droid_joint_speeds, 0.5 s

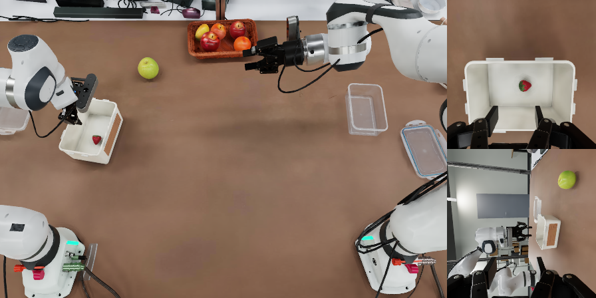R joints 2 14 22 -120 94 117 -43, 505 -85 335, -3 98 -17, 1 -17 -99, 60. L joints -8 -15 -3 -151 -1 138 91, 411 467 175, 0 0 -100, -98 18 0, 56. Camera -156 -3 1145, 41 -1 -91, -1 -100 0

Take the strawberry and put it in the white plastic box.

[0.00, 0.00, 0.00, 0.00, 0.00, 0.00, 0.00, 0.32, 0.00, 0.00, 0.00, 0.00, 0.00, 0.00, 0.00, 0.37]
